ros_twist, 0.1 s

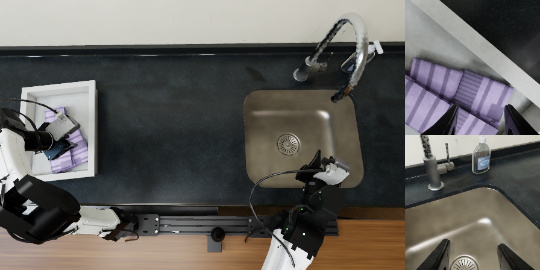R 210 -358 180, 86 -39 -33, -41 -91 0, 34. L 269 447 126, 21 -18 -96, -76 -65 -4, 41. Camera 93 -20 915, 24 3 -97, 1 -100 -3

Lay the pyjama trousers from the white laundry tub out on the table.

right_twist: {linear: {x: -0.013, y: -0.022, z: -0.001}, angular: {x: 0.03, y: 0.05, z: -0.11}}
right_gripper: {position: 0.033}
left_twist: {linear: {x: -0.002, y: 0.058, z: -0.053}, angular: {x: -0.14, y: 0.03, z: -0.12}}
left_gripper: {position: 0.039}
